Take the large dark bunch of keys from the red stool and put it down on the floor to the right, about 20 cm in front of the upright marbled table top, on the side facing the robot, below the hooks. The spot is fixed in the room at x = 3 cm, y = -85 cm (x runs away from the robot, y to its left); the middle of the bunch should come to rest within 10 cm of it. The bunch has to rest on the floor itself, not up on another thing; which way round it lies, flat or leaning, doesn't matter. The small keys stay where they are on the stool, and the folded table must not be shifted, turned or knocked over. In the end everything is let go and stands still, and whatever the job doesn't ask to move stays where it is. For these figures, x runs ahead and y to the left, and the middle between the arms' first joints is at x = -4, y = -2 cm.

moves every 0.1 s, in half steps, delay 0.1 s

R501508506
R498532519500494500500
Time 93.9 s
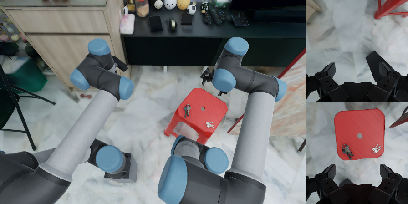C561 R570680368499600502574502433085 L446684369501600499574498433085

R495570537500486500500
R488616555498476499500
R477662566497468500500
R464700569496462499500
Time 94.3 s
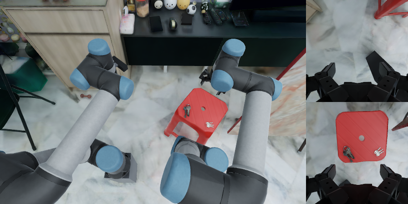C561 R570689373499600503578502438085 L446684369501600499574498433085

R449726559496456499500
R436742540496454499500
R426742517496452499500
R423730496496454499500
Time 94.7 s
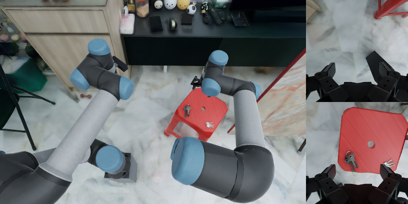C561 R564715381499600501588501453085 L446684369501600499574498433085

R425706477496458499500
R434670467497464497500
R448626465498474499500
R466582472498482499500
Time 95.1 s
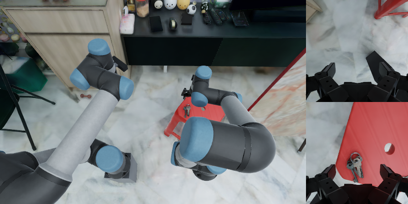C561 R556738379500600501595500468085 L446684369501600499574498433085

R478550479497490500500
R489528485
R493516489
R496510492
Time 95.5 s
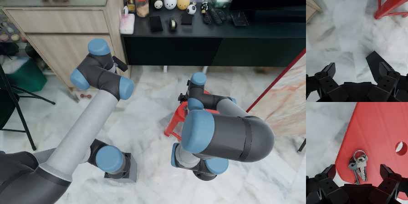C561 R553743378500600500596500472085 L446684369501600499574498433085

R498508493
R498506493
R498504496
hold
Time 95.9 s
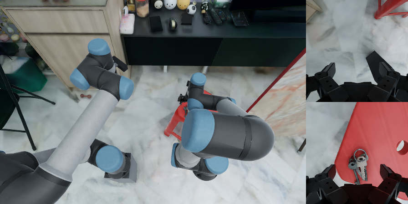C561 R553744377500600499596500472085 L446684369501600499574498433085

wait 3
R500508500501504498500
R500518497501508498500
R500528497500508500500
R498534496500506500500
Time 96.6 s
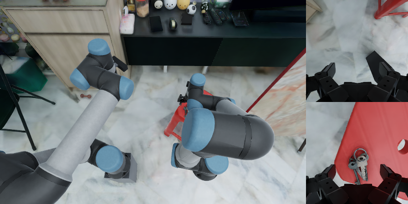C561 R553746376500600499596500471085 L446684369501600499574498433085

R500536497
R500534497
R498528499
R500522500
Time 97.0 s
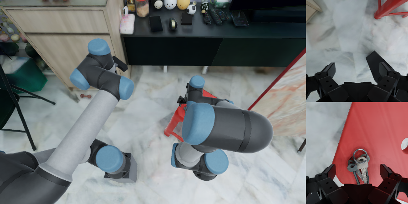C561 R553750376500600499595500469085 L446684369501600499574498433085

R500514500500502500460
R500508500500502500460
R500504500500502500460
hold
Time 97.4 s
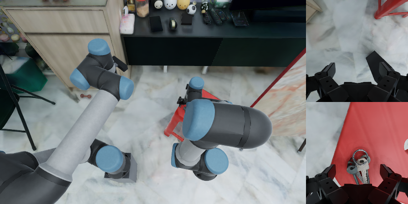C561 R553751376500600499595500469072 L446684369501600499574498433085

R500500500500500500460
R500500500500500500460
R500500500500500500460
R500500500500500500460
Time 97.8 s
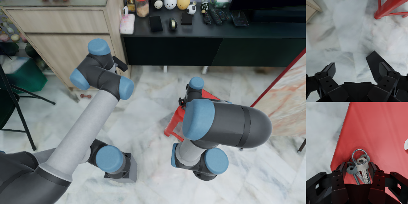C561 R553751376500600499595500469043 L446684369501600499574498433085

R500496500500500500460
R500496500500500500460
R500496500500500500460
hold
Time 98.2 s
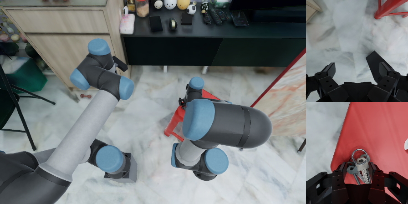C561 R553751376500600499595500469043 L446684369501600499574498433085

hold
hold
hold
R503486500
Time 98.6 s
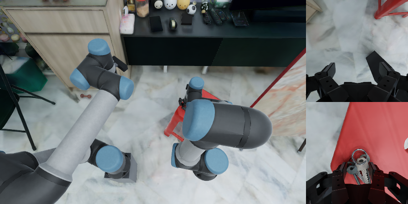C561 R553751376500600499595500469043 L446684369501600499574498433085

R507474498
R521460487
R536448475
R561436457
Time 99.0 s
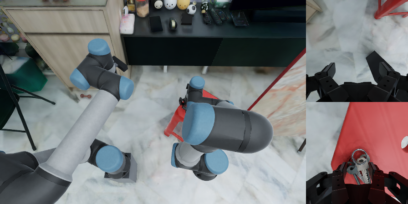C561 R554748375500600499595500469043 L446684369501600499574498433085

R581428439
R599420423
R611416412
R619412406
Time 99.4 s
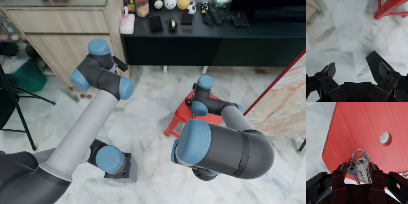C561 R564738368500600500595500469043 L446684369501600499574498433085

R621412403
R624410400
R624410400
R625410398
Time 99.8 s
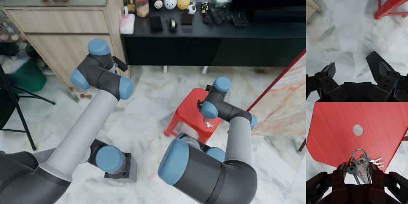C561 R579727357500600499595500469043 L446684369501600499574498433085

R595430422
R596430424
R598428422
R608420415
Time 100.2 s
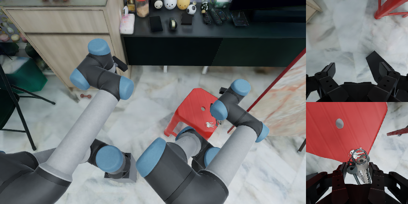C561 R591718347500600499595500469043 L446684369501600499574498433085

R618412410
R623408404
R595428425
R593426421
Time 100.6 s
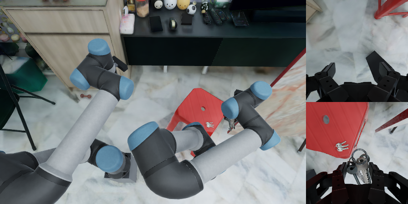C561 R605708336500600499595500469043 L446684369501600499574498433085

R593424416
R593420406
R593416396
R581424398
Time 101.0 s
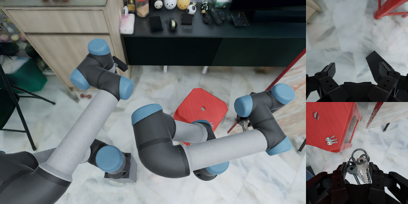C561 R616699327500600499595500469043 L446684369501600499574498433085

R569432407
R547452430
R530468454
R517482473
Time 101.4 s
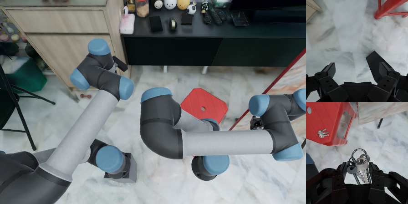C561 R623691317500600499595500469043 L446684369501600499574498433085

R510492488
R506496492
R505498497
R503500497
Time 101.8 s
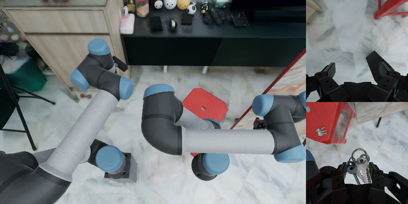C561 R624690315500600499595500469043 L446684369501600499574498433085

hold
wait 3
R504500501
R516502500
R534502499
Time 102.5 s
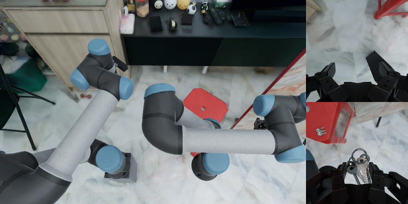C561 R624690315500600499595500469043 L446684369501600499574498433085

R558502496
R585506495
R610512492
R635520490
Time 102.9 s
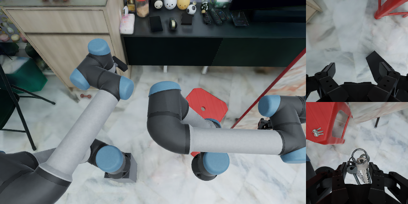C561 R632691314500600499595500469043 L446684369501600499574498433085

R658532487
R680546485
R699564482
R713586481
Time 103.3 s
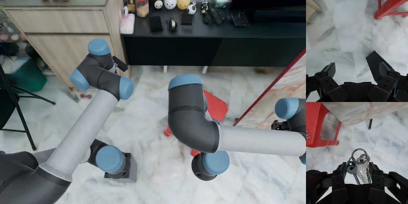C561 R651695313499600499595500469043 L446684369501600499574498433085

R724610479
R731636477
R677612483
R676634481
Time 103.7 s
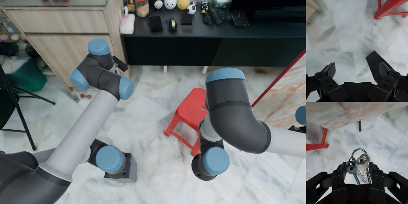C561 R677708310499600499595500469043 L446684369501600499574498433085

R674660480
R684696478
R646662483
R645690482
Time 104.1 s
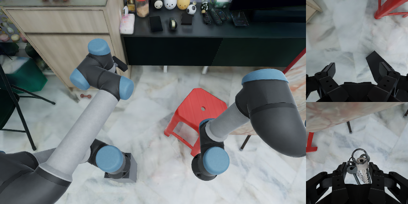C561 R698727308500600499595500469043 L446684369501600499574498433085

R636714482
R605676485
R604708484
R595734485
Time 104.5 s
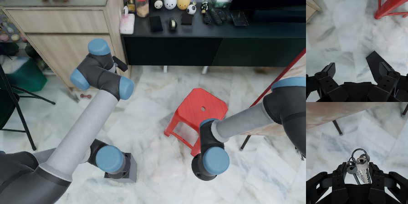C561 R713750306500600499595500469043 L446684369501600499574498433085

R571690489
R564720488
R551742488
R537696489
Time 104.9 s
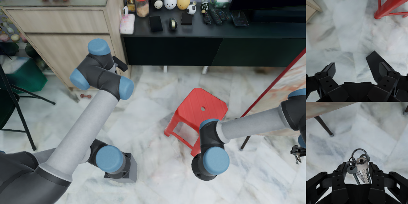C561 R722775304500600499595500469043 L446684369501600499574498433085

R526722490
R512736492
R498758493
R494708495
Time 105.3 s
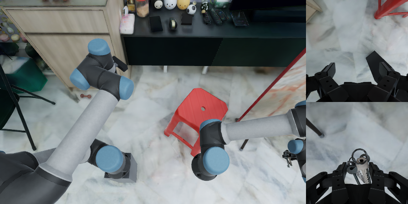C561 R725802303500600499595500469043 L446684369501600499574498433085

R480710496
R468706497
R457708499
R450704501
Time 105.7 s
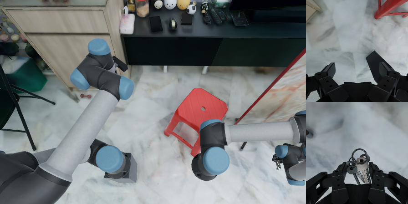C561 R723828303500600499595500469043 L446684369501600499574498433085

R445686501
R446660502
R452628502
R463592501
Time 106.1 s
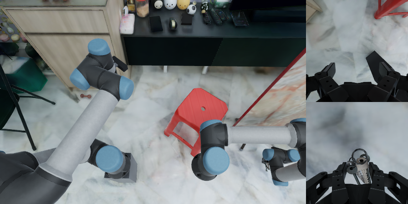C561 R716850303500600499595500469043 L446684369501600499574498433085

R476560501
R486534501
R493518499
R497508500
